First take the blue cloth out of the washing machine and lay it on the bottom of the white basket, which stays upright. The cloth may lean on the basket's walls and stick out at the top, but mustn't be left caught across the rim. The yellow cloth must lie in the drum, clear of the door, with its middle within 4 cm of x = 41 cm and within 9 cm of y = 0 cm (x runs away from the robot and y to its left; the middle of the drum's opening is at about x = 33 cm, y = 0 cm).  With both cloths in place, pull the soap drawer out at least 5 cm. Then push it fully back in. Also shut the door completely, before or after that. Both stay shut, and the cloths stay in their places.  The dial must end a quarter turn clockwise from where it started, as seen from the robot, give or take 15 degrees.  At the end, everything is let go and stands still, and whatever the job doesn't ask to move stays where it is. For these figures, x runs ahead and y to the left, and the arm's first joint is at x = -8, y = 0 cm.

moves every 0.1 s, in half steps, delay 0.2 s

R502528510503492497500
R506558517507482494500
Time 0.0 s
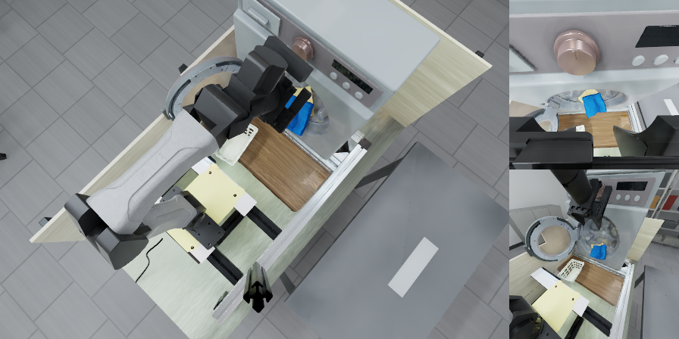C577 R516651324552568552571500430074

R504568518507480496500
R502588520505474497500
R505586530509470494500
R504594536512466491500
R503572530511472493500
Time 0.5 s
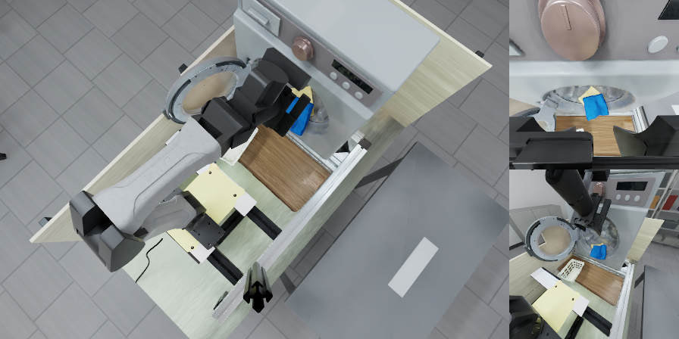C577 R517662327549564559576501436074

R505570532510472491500
R510576537510474491500
R508600533507472494500
R504612528502478500500
R503598524502482500500
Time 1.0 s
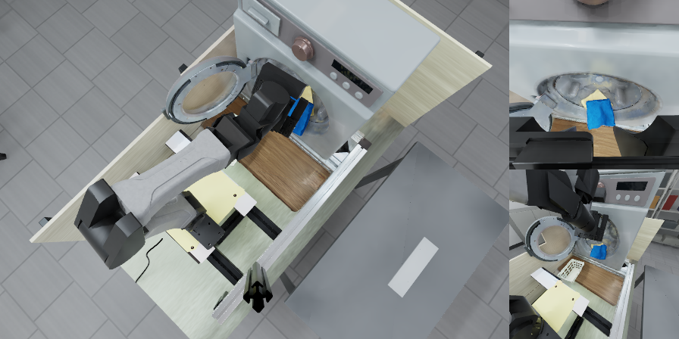C577 R519675331544557570585500447074

R505578523503486497500
R504564518503488497500
R501560512502490500500
R497560507498492502500
R492558502497494503500
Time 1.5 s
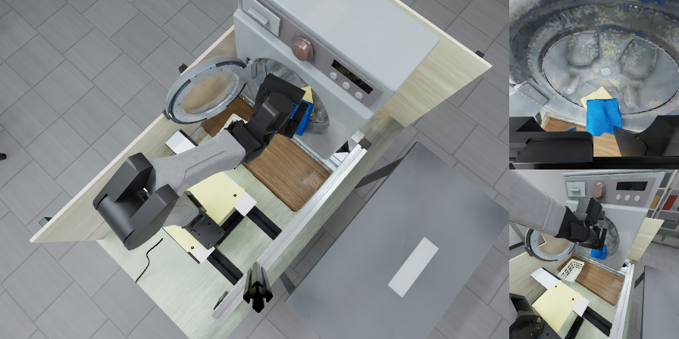C577 R522686336540554574588500452074

R489558498495494505500
R487558495495496505500
R486560493493496506500
R484562493494496508500
R484560491492496508500
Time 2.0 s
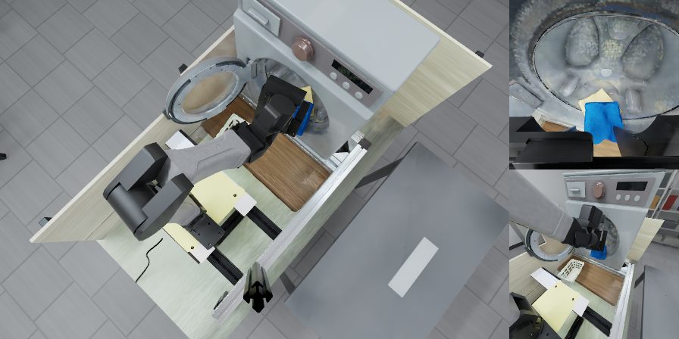C577 R524689338541552575588499452074

R483552489492496508500
R481548488492496508500
R480546486492496508500
R478546486492496508500
R478548486492496508500
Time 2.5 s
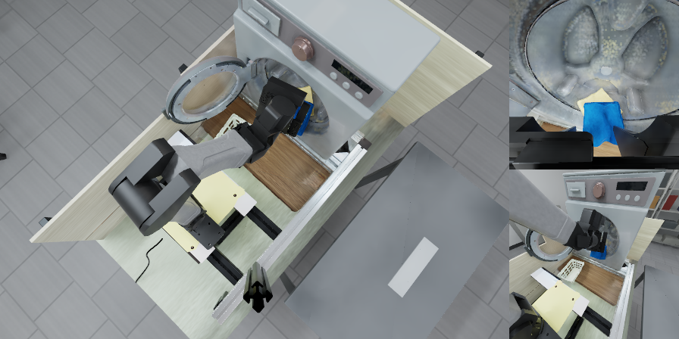C577 R524691338541552575588499452074

R480542486492496508500
R488526492495496505500
R494506499
hold
hold
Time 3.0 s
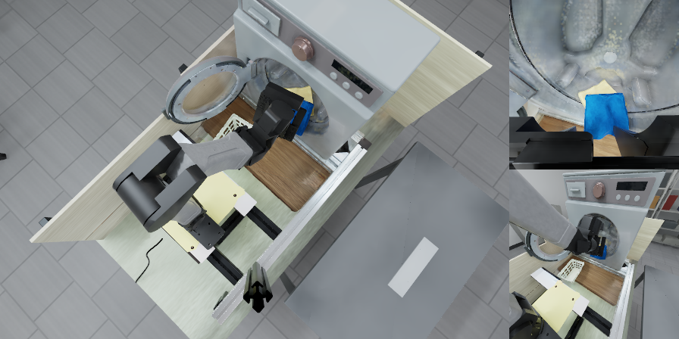C577 R522697336538556574589500454074

hold
hold
R503512503
R506524509
R506524509
R504524509
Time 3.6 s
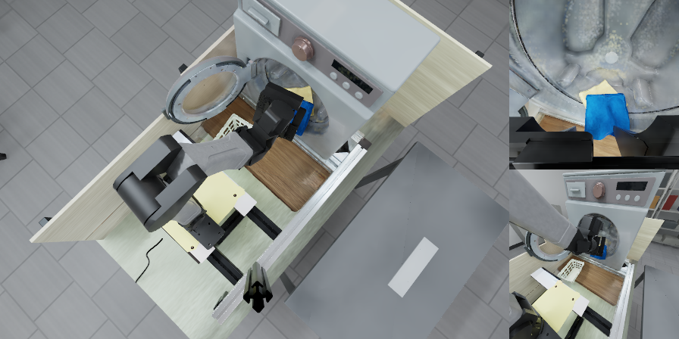C577 R522698337538556574589500454074

R507516513
R507514515
R505510513
R503508514
R505508513
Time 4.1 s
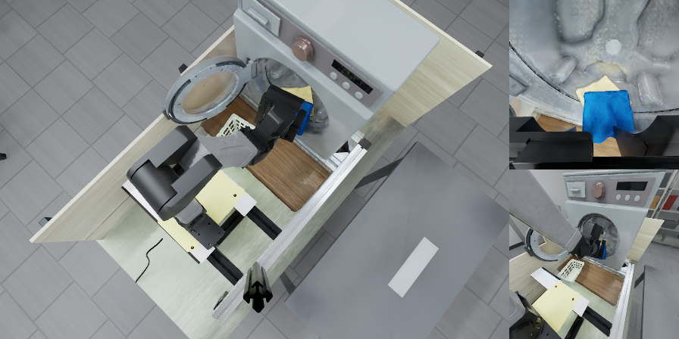C577 R523703338537557573589501454074

R503514514
R505518511
R502516508
R499516504
R494516501497504505500
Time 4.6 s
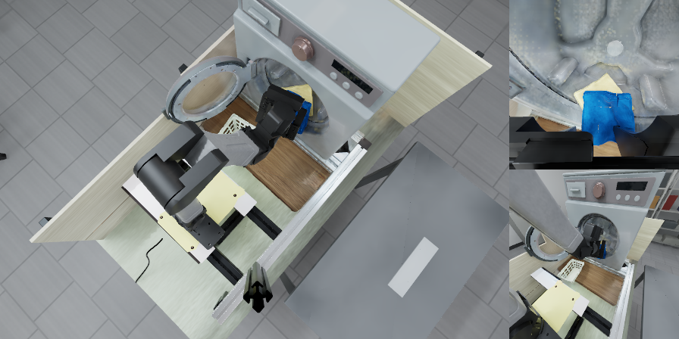C577 R524704340538554575589500455074

R494516499495504505500
R494516499495504505500
R495516497495504505500
R495516497495502505500
R495514495495502507500
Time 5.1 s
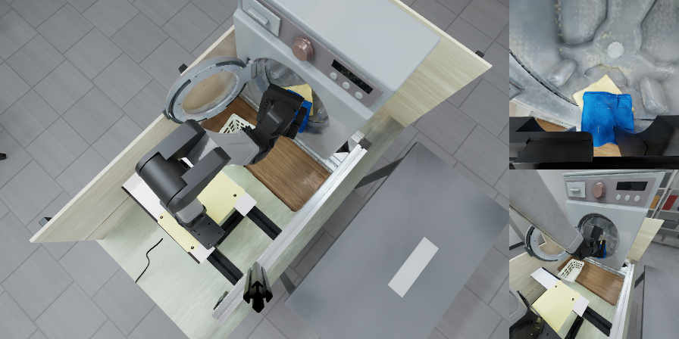C577 R524704340539553575589499455074

R495514495495502507500
R495514495495502507500
R495514495495502507460
R495514495495502507460
R493514495495502507460
R496516491494504508460
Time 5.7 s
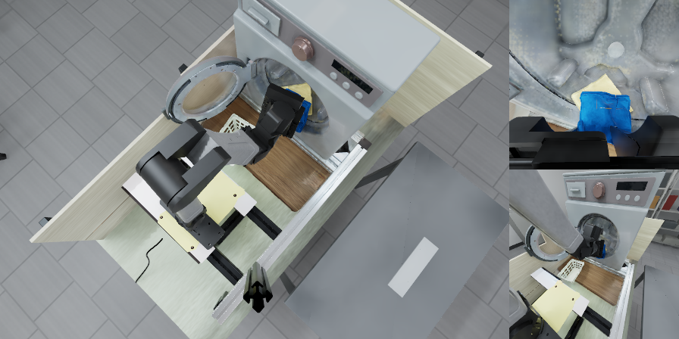C577 R524703341538553576590499456047

R495520487492504508460
R495522487492506508460
R495522487492506508460
R495522487492504508460
R487502480492504510490
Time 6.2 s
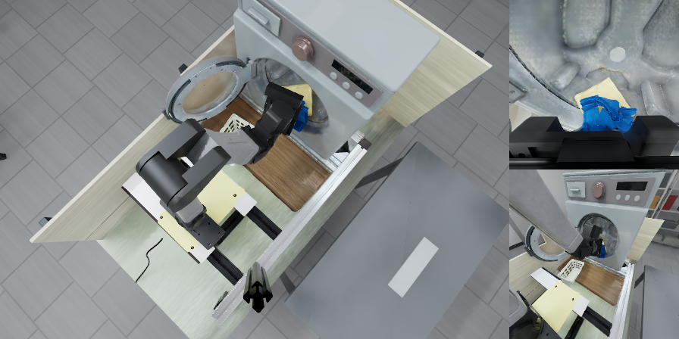C577 R524703342538551577590499456042

R482480473492506510490
R459468466489516517490
R438466461489528525464
R422476464491538531468
R420484463492546535468
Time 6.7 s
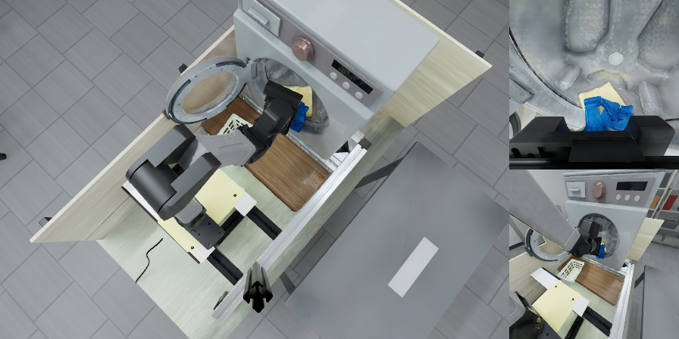C577 R520698340539554574588501452033

R428494463492552535471
R435500457492556537471
R441504458492556537471
R446504459493558534490
R453502464493558534490
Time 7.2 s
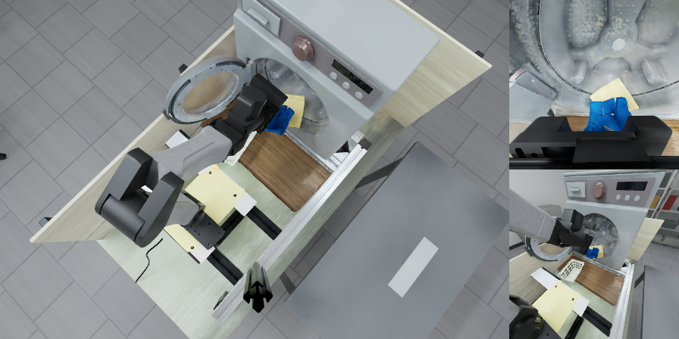C577 R505696338543565562573515433030

R458496469495558532490
R468486477498558529490
R475474487504558526490
R478472493506556525490
R475476491504556526490
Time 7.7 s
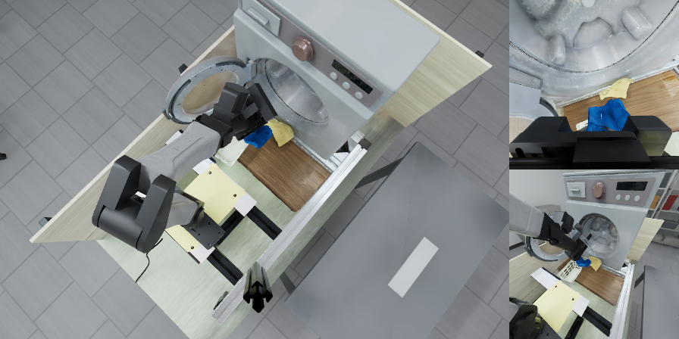C577 R495700333544579543545522414030

R473480490502556528490
R473484490500552527490
R482488492499540521490
R484492491498536517490
R486492491499532515490
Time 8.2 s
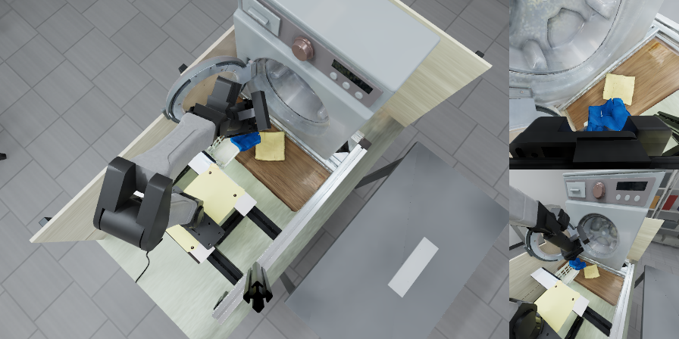C577 R490699332541586531515527405030

R484490493499530515490
R487490495499526515490
R487488495499526515490
R485490495499526515490
R485488497498518511490
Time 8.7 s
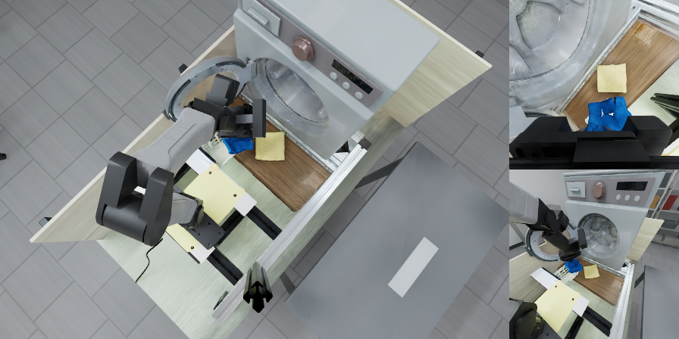C577 R487700331538589523496527404030

R489488498500512508490
R494486499501506504490
R498484502
R499484504
R499484506
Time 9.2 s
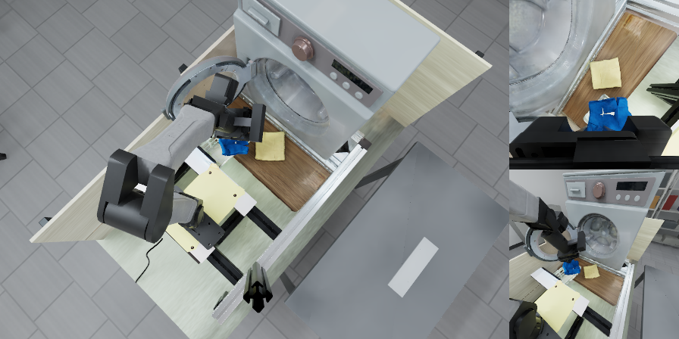C577 R485701330536591519488525404030

R499484506
R502484508
R502486510
R502488508
R501490506
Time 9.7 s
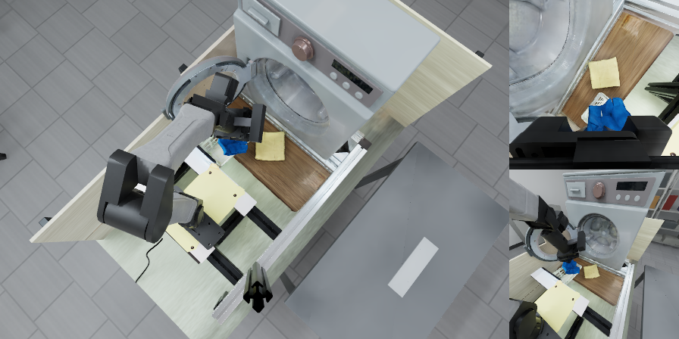C577 R485700330536592518487524404030

R501492506
R501494504
hold
hold
hold
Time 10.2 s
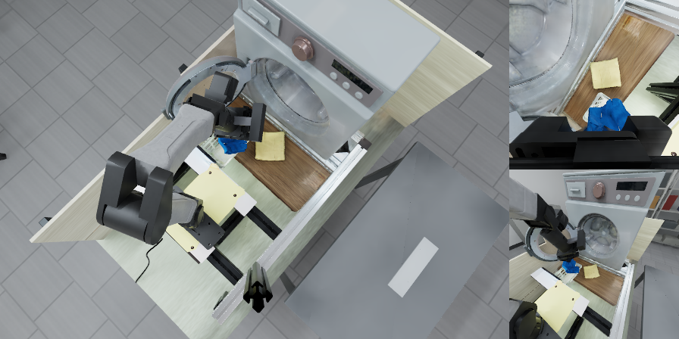C577 R485699330536591519487525404030

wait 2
R495482503509494496490
R491462504519490492490
R480464502530482487490
R474486494531478485490
R477516487518480488490
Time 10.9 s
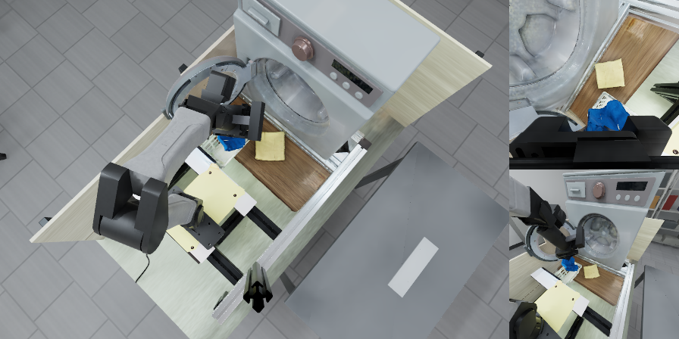C577 R485691332539587531491537407030

R482522492514480489490
R488514503517480486490
R486510501523480484490
R488510501519482485490
R488510503520484487490
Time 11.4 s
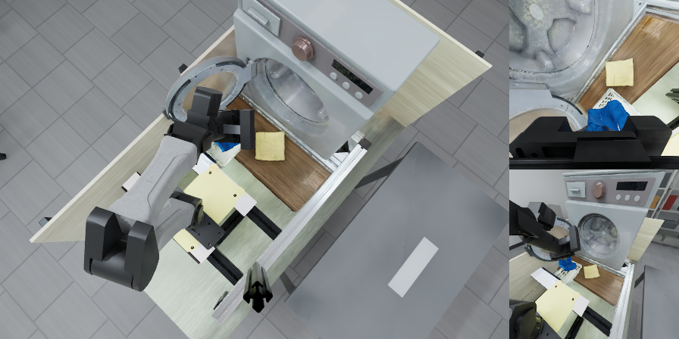C577 R480691330541579547504550413029

R487512505519484485490
R490514502514486489490
R494514501506490492490
R502512502501494496490
R502516500
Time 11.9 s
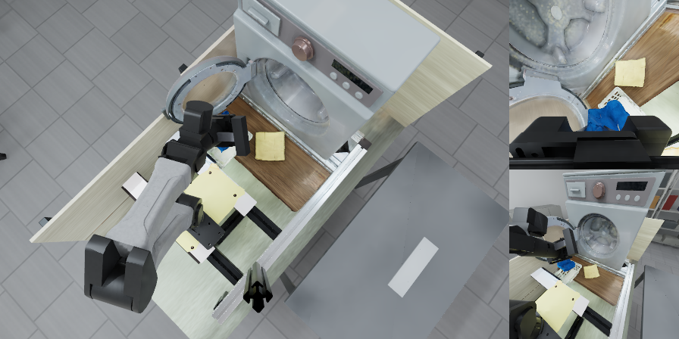C577 R478691330541570558513559420029

R501518496
R503518495
R503520493
R501518494
R501512496
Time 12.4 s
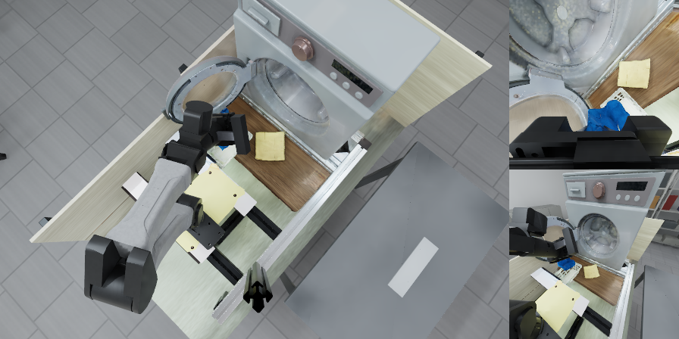C577 R477691331541569560515560421029

R502506498
R502504500
hold
hold
hold
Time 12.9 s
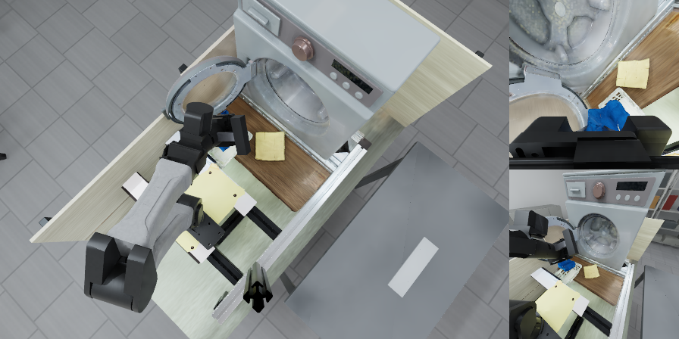C577 R478692330541570559516558420029

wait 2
R500506498
R500512498
R500518498
R502518500
R502514502
R503510503
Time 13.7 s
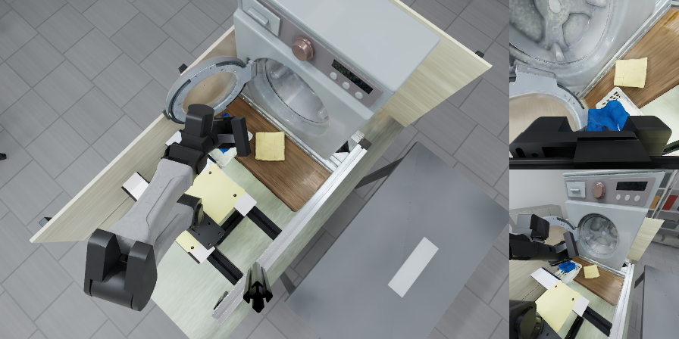C577 R477696329540571558515557419029

R501506506
R501508506
R503510505
R503512503
R503512503
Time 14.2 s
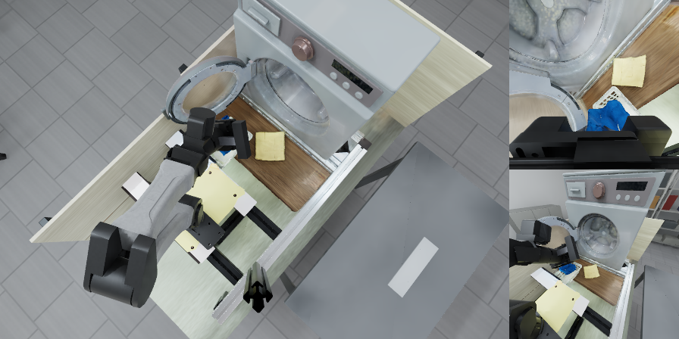C577 R478699329540571558515557420029

R503510505
R503510505
R503506505
R504506507503498495490
R504506509503496495490
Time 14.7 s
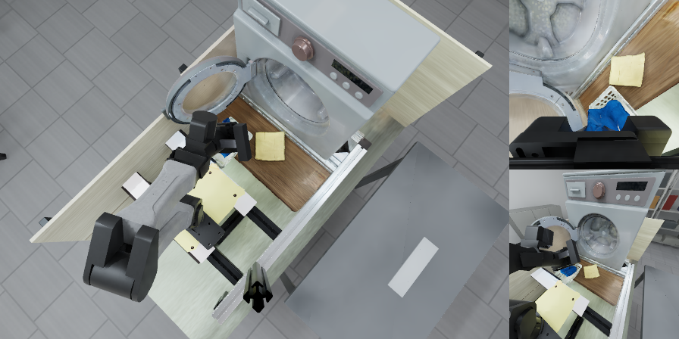C577 R478703328540571558515557419029

R506510509503496495490
R506510509503496495490
R506510509503496495490
R507508511503494495490
R507508513503494493490
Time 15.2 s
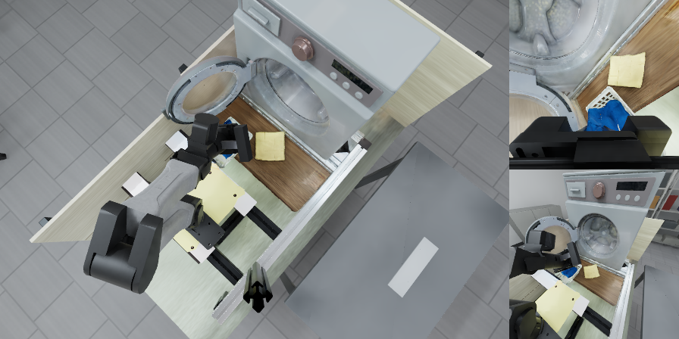C577 R479706328540571558517556419029

R507508511503492493490
R506510509502492491490
R508510508500492492490
R509510510500492492490
R509510510500492492490
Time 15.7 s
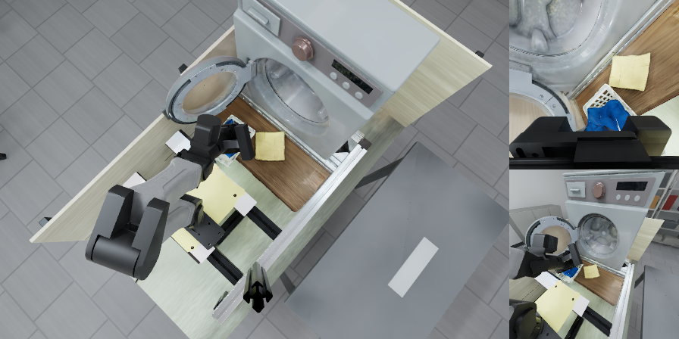C577 R479709329540570560522556420029

R506508509500492492490
R506510507500490492490
R508512506498490492490
R507516505498488492490
R505514503496490493490
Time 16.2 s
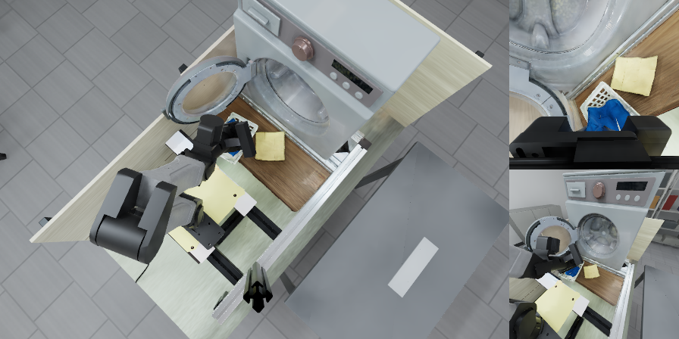C577 R481711331540568561528555421029

R503514503496490493490
R503512505498490490490
R505518503496488491490
R502516500494490493490
R501514494493494497490
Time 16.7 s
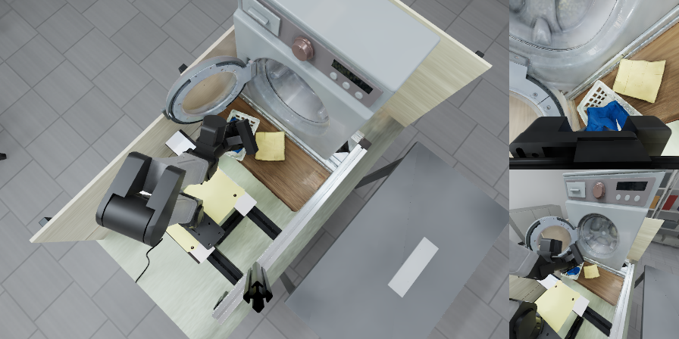C577 R482713333540566564535554423029

R498512490494496499490
R498512490494498499490
R495512489494498499490
R496512491492498500490
R498512490492500502490
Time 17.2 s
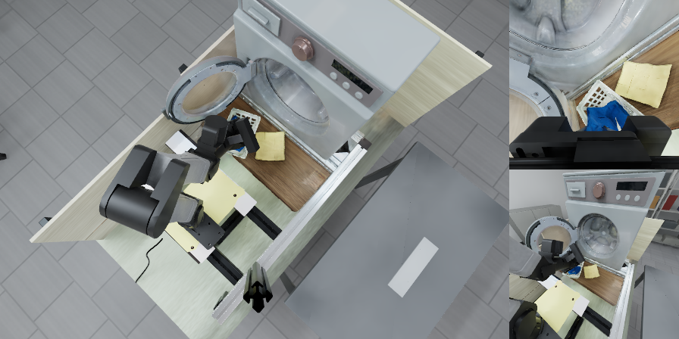C577 R483713333539565565537554424029

R498512490492500502490
R498512490494500501490
R496510491494500501490
R498510492
R498508492
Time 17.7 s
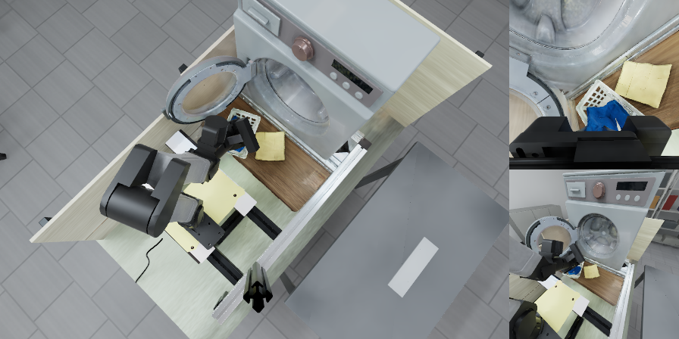C577 R482714333539565565538553424029

R500508492
R498508492
R498506492
R498506492
R499506494
R499506494
R499506494
R499506494
R499504494
R499504496
R499504496
R497504497
R499502496
R499502496
R496502493498506500490
R491500490498512500490
R493498487498516500490
R492496483500520500490
R492496481502524502490
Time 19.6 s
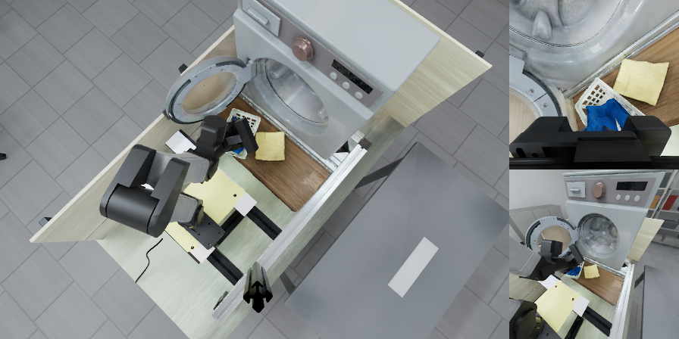C577 R481715332540567562537551422029

R494496485502520502490
R498496490505516503490
R501496496505512503490
R502496498504508501525
R502496498504506501525
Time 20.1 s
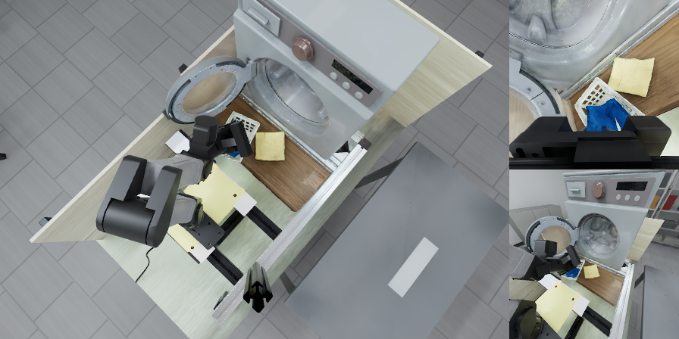C577 R480714330545568558530550419029

R500496498504506501524
R500490508508504500506
R501494504
R499494504
R499494504
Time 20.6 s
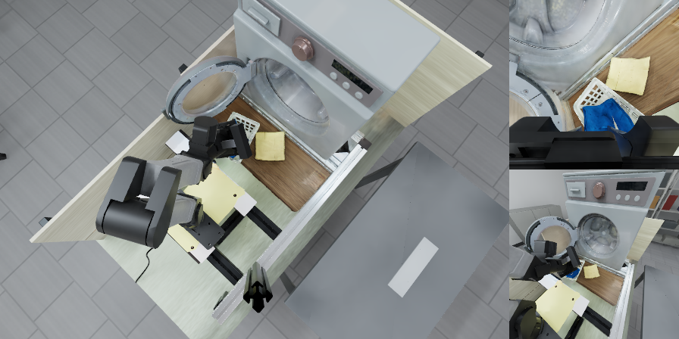C577 R480715329546568557528550418051

R499494504
R499494504
R499494504
R499494504
R499494504
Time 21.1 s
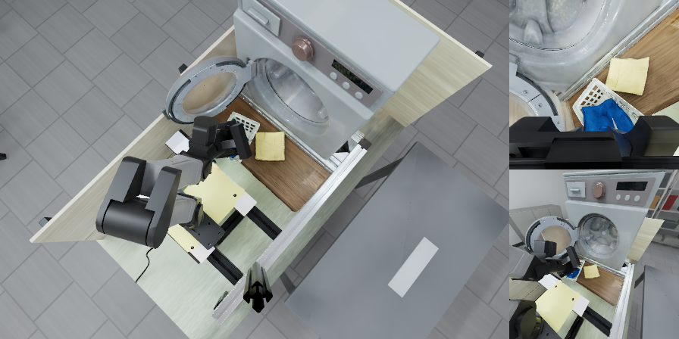C577 R481715329547568557527550418051

R497496503
R497496505
R499496504
R497496503
R497496503
R497496503
R497496503
R497496503
R497496503
R497496503
R497496505
R497496505
R497496503
R497498503
R497498505
R497498505
R497498503
R497498505
R496478499
R493458495
R496438491498494500500
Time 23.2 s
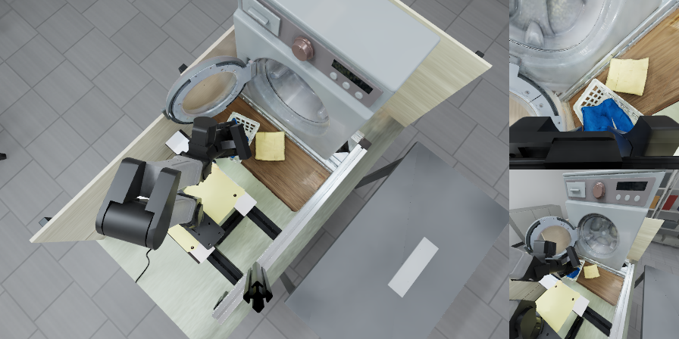C577 R481714329547567557527550418051

R501424496496488499500
R512416506489478496500
R520406518488468492500
R520412524490466492500
R513422522492466492500
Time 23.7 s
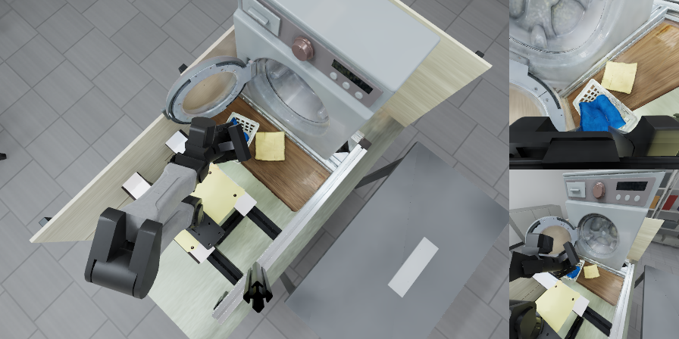C577 R481705323544573552532542415053

R508440525499472494500
R507448529507482494500
R511450539515488493500
R513446546521492493500
R516442552525494492500
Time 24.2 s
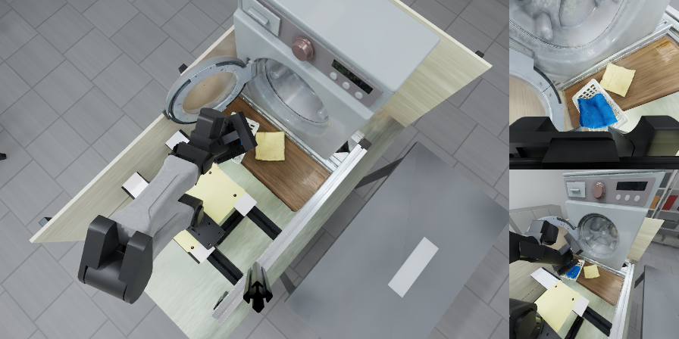C577 R480703319538580547542530414053

R519440555525494492500
R518444551525496492500
R516456542521498493500
R511474528515500494500
R506486517507500496500
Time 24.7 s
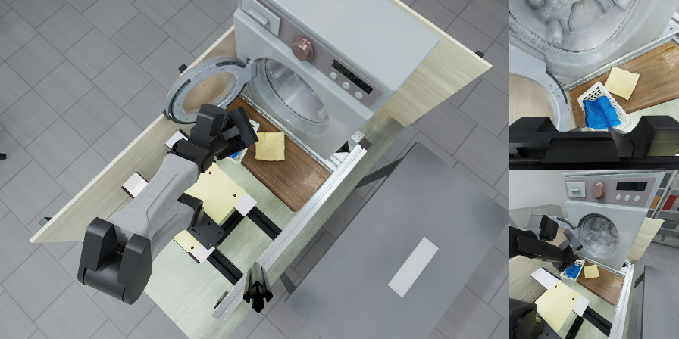C577 R481697324538576553545535418053

R505492511
R504496507
hold
R502504498
R499504496
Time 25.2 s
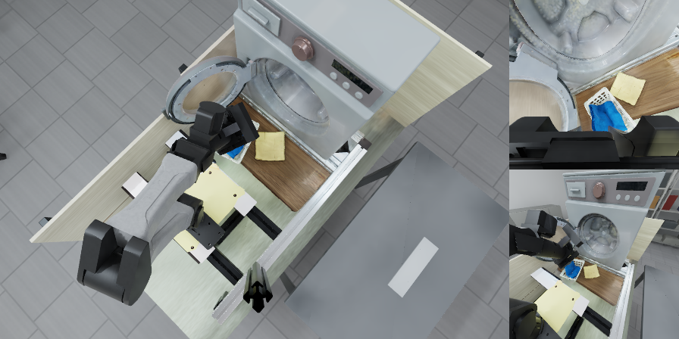C577 R482695326539573557546538420053

R501506496
R501504496
R501504496
R499504496
R500504498
R500504498
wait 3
R516502490499490496500
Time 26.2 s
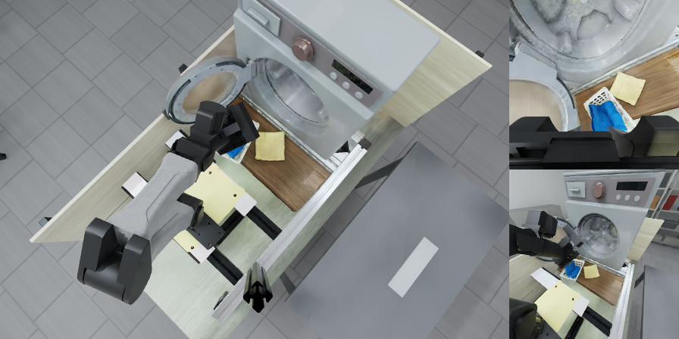C577 R482696326539573556546538419053

R531506483496480493500
R547510473495466489500
R549512472494450485500
R548516475494440483500
R542516478496432481500
R544510484498428480505
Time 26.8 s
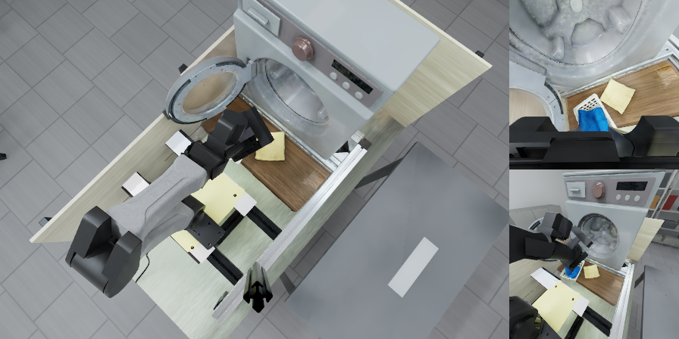C577 R494698319536575556556530423053

R549502489501428477505
R554504492501428475500
R552512492501428475500
R548530495499430478500
R547544498499432478500
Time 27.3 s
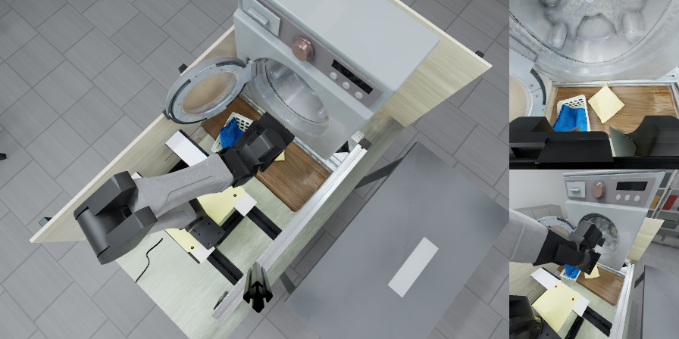C577 R506701313522575562581521446057

R538552506499440480500
R532550513502448481500
R529540520504458481500
R529528520504466483500
R524516517507476484500
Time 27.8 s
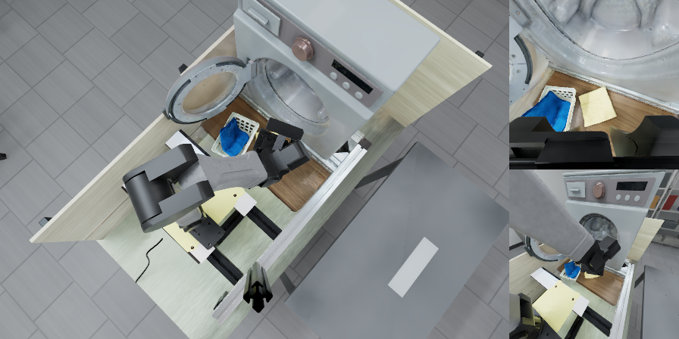C577 R513712312506577564596514474057

R522512515506482488500
R517514512506484490500
R515516511505486493500
R512516509505488493500
R512514509505490495500
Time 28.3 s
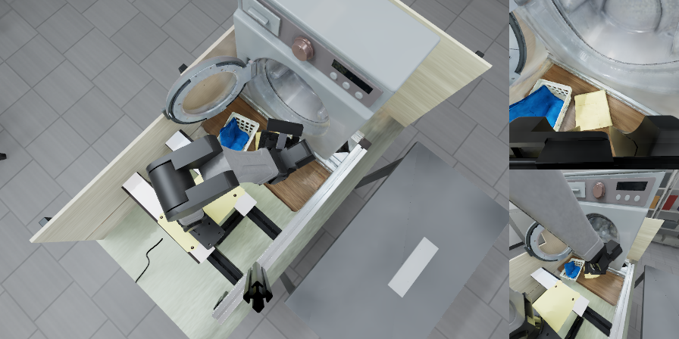C577 R517716314503576565599508486057

R512514509505490495500
R512512509503490495500
R508508508503492495500
R506504507503494497500
R501502506503496497500
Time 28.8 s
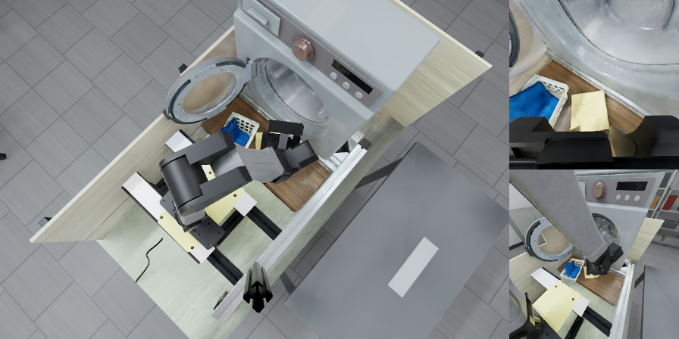C577 R519719314502576565599506490057

R499502506
R499502504
R499502504
R498502502
R497502503
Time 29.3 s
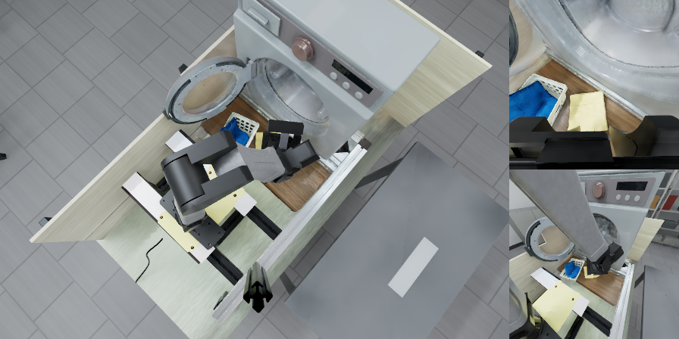C577 R520719315502576565600504491057

R496502501
R496502499
R496502499
R496504499
R495504497
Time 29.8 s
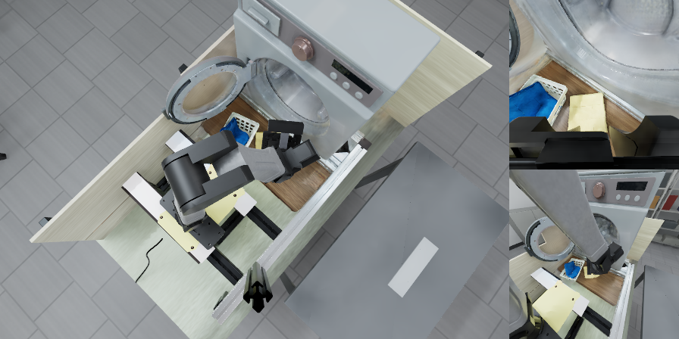C577 R520719315502575566600504492057

R495502497
R495502497
R495502497
R495502497
R496502499
R496502499
R495502497
R497502497
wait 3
R505512505
R508524508
R509532512
R510524510
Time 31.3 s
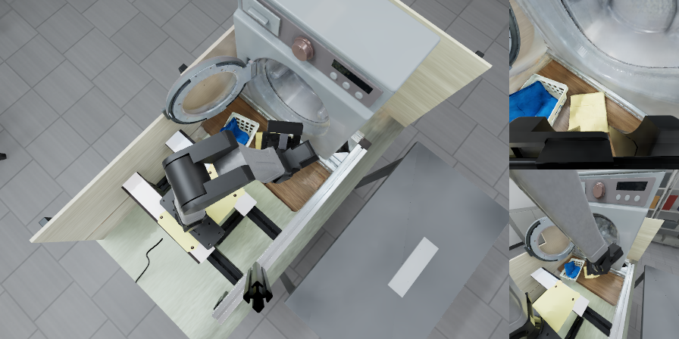C577 R519721315501575566600505492057

R513516511
R515512513
R513514513
R511516514
R512514516
